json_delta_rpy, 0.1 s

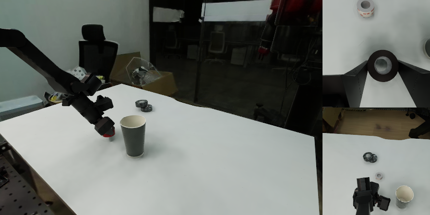R 462 53 43, 47 -15 -87, -28 -96 2, 48. Camera 78 -471 432, 75 51 -43, 57 -82 1

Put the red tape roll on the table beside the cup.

{"arm": {"position": {"x": -2.8, "y": -0.6, "z": -0.4}, "rotation": {"roll": 0.1, "pitch": -0.1, "yaw": -0.3}, "grip": 0.44}}
